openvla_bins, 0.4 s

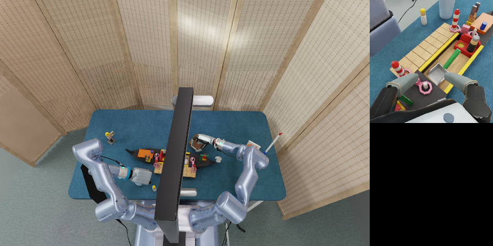R 60 158 1297, -67 71 21, -57 -67 48, 37, tips 3 70 132, 5 129 139, -7 87 84, -25 86 81, -44 91 80. L -244 338 1221, -8 35 93, 97 24 0, 34, tips -1 66 136, 1 123 144, 11 83 87, 29 83 82, 48 89 80. Camera 1333, 2 -55 -83

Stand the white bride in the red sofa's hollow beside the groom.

139 128 125 128 128 128 111 128 128 128 128 128 128 128 128 128 128 128 128 128 128 128 128 128 128 128 128 128 104 128 128 128 128 128 128 128 128 128 128 128 128 128 128 128
